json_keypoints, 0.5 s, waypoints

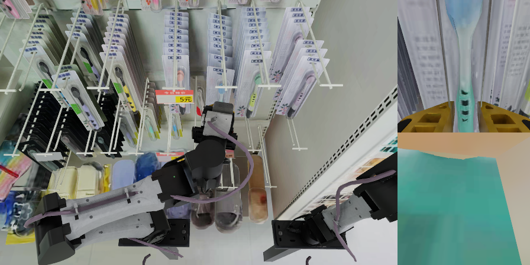R 270 -508 789, 83 -1 -56, -3 -100 -2, 94. L 231 46 811, 99 -17 0, -17 -99 -3, 18. Camera -151 80 1371, 49 2 -87, 1 -100 -2
{"right": {"points": [170.7, -507.0, 856.6, 271.2, -451.4, 790.0, 268.3, -565.2, 787.9]}, "left": {"points": [112.3, 65.7, 811.1, 227.5, 27.2, 810.1, 233.7, 64.4, 811.2]}}

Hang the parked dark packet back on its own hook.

{"right": {"points": [170.7, -506.8, 856.9, 271.3, -451.0, 790.4, 268.5, -565.0, 788.3]}, "left": {"points": [122.7, 46.0, 810.7, 242.3, 32.0, 810.4, 243.0, 51.9, 810.9]}}
